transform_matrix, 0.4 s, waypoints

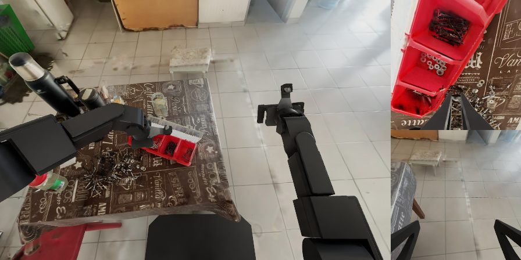R 612 -267 188, 83 -8 -55, -2 -99 13, 99. L 505 209 93, -1 -1 -100, -99 -13 1, 12. Base. Camera 219 25 704, 50 0 -87, 0 -100 0
right matrix: 0.556 -0.016 0.831 0.612 0.098 -0.992 -0.085 -0.267 0.825 0.129 -0.550 0.188; gripper: 0.099
left matrix: 0.131 -0.991 -0.007 0.505 -0.991 -0.131 -0.013 0.209 0.012 0.009 -1.000 0.093; gripper: 0.012
base: 0.000 0.000 0.000

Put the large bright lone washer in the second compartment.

right matrix: 0.557 -0.016 0.830 0.612 0.098 -0.992 -0.085 -0.267 0.825 0.129 -0.551 0.188
left matrix: -0.279 -0.960 -0.013 0.538 -0.960 0.279 -0.011 0.193 0.014 0.009 -1.000 0.049; gripper: 0.000
base: 0.000 0.000 -0.001
